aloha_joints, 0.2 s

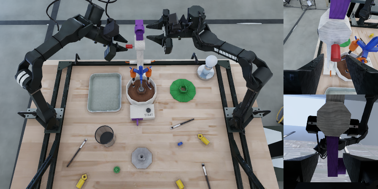R joints -47 105 86 17 -49 -5, 293 -21 367, -2 100 0, -100 -2 -8, 47. L joints 50 102 100 -45 37 32, 287 85 289, 4 -82 -57, -100 -5 0, 40. Camera -294 4 1020, 42 1 -91, 0 -100 -1
[0.864, 1.780, 1.754, -0.783, 0.646, 0.562, 0.50, -0.820, 1.826, 1.510, 0.300, -0.848, -0.088, 0.59]

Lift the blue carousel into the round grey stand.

[0.870, 1.774, 1.754, -0.796, 0.653, 0.571, 0.50, -0.829, 1.813, 1.496, 0.298, -0.864, -0.086, 0.61]
